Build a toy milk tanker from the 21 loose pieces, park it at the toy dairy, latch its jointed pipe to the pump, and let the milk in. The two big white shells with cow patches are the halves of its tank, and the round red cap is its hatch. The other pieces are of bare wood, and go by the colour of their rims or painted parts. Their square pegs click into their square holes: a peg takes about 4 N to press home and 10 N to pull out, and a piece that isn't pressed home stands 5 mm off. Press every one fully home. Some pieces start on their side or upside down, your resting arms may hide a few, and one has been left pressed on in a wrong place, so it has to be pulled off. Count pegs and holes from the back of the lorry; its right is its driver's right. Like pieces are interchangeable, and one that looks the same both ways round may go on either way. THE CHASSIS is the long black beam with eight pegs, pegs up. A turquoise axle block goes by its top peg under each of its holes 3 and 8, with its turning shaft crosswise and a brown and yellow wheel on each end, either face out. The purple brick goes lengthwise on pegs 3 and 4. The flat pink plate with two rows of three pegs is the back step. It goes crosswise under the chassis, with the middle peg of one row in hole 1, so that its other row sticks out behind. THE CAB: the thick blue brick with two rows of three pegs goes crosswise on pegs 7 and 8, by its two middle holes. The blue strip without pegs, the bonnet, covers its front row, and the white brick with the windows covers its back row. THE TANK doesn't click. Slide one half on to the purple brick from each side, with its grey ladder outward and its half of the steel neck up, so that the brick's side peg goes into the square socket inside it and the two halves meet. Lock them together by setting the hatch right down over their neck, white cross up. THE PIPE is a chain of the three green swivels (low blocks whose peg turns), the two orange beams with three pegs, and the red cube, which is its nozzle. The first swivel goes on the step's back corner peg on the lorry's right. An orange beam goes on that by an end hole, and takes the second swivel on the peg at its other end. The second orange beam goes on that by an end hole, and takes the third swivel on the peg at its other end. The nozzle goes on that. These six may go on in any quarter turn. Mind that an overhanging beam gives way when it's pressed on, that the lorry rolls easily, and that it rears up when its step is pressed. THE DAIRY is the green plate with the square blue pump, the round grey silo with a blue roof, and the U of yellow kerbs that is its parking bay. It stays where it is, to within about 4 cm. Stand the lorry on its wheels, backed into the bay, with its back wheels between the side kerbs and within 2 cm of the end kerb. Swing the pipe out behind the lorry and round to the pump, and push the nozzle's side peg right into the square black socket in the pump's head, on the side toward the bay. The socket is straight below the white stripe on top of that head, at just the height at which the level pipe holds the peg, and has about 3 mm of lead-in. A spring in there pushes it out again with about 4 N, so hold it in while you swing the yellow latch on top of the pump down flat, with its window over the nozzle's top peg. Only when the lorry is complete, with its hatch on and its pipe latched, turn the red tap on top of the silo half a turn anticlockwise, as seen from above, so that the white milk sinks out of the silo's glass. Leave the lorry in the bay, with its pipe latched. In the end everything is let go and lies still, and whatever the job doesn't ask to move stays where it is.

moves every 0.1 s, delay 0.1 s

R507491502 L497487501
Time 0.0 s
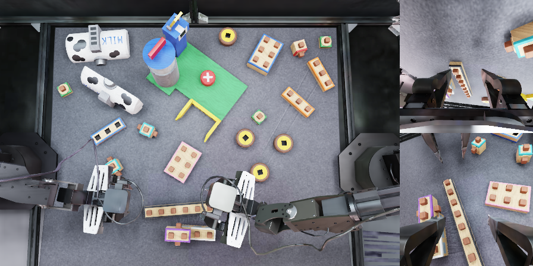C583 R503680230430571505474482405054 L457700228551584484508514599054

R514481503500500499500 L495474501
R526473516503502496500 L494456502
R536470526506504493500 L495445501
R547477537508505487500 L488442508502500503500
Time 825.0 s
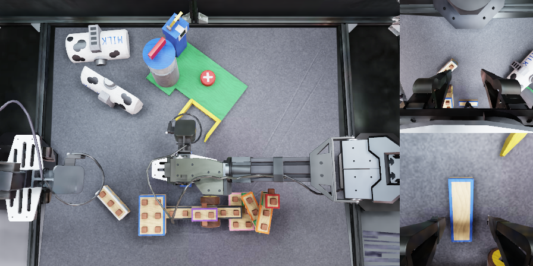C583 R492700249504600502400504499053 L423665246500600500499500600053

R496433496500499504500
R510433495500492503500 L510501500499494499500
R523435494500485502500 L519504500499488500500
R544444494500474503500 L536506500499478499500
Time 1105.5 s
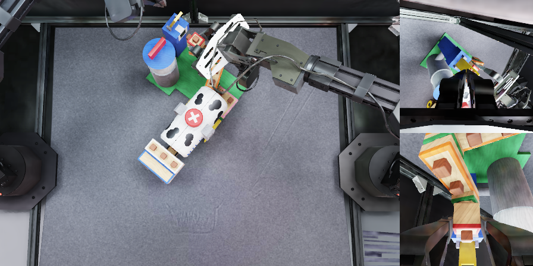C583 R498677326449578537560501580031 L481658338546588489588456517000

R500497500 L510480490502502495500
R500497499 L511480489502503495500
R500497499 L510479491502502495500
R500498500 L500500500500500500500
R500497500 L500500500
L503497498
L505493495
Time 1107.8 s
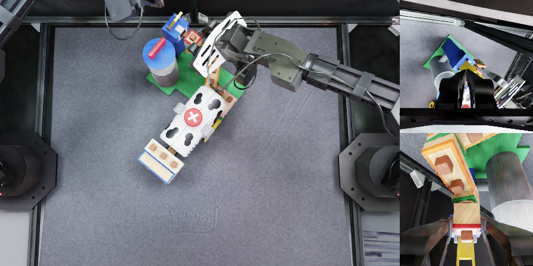C583 R497675327448577537559502581031 L480661339544589489589459518000

R501505503 L508490495501501496500
R500504502 L508488495501501496500
R500504502 L507488494501501496500
R501503504 L508489494501501496500
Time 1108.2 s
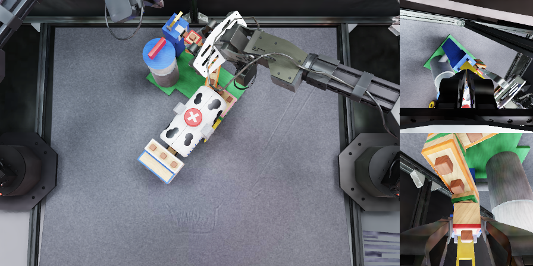C583 R497675327448577537559502581031 L480661339544589489589459518000

R501504503 L507487494501501496500
R501503503 L508487494501502496500
R501504503 L507486494501502496500
R502504503 L508487494500501496500
R501504503 L508487494501502496500
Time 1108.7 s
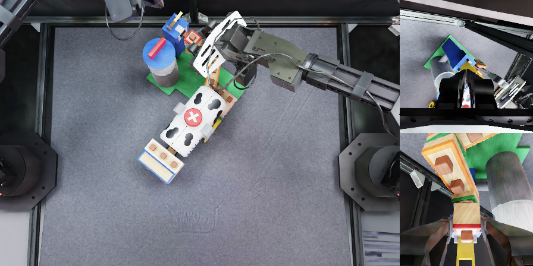C583 R497676327448577537559501581031 L480661339544589489589459518000

R501503502 L508486494501502496500
R501502503 L508487495501501496500
R501502503 L507486495501501496500
R501502502 L508487494501501496500
R501502502 L508486494501502496500
R501502502 L507487495501501496500
R501502502 L508487495501501496500
R501502502 L508487495501501496500
R501501502 L507487496501501496500
R501500502 L508486494501501496500
R501501502 L508487494501502496500
L508486494501501496500
L507487494501501496500
L508487494501502496500
L507486495501501496500
R501501502 L507487494501501496500
L508486494501502496500
L507487495501502496500
L508486494501501496500
L508487495501501496500
L508487495501501496500
L508488494501502496500
R499502500 L507487495501501496500
R499503500 L507487495501501496500
R497502502 L508487494501501496500
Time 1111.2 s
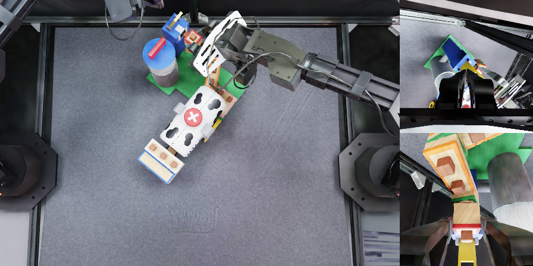C583 R497677327448577537559501581031 L480661339544589489589459518000

R497503502 L507487495501501496500
R497501501 L508486494501502496500
R499502500 L508487494501502496500
L508487494501502496500
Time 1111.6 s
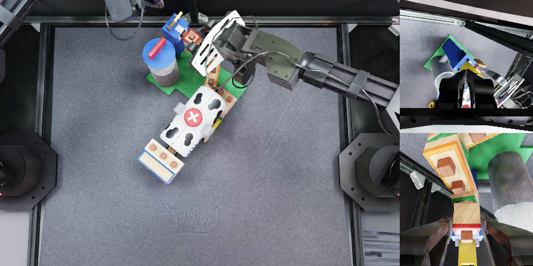C583 R496677328448577537559501580031 L480661339544589489589459518000

L508486494501501496500
L508486494501501496500
L508487494501502496500
L508487494501501496500
L508486494501501496500
L508487494501501496500
L508487494501502496500
L508487494501502496500
L507487494501501497500
L508487494501501496500
R499501501 L508487494501502496500
R497500502 L508487493501502496500
R497500504 L507487495501501496500
R497502502 L507487495501501496500
R496501503 L507487494501501496500
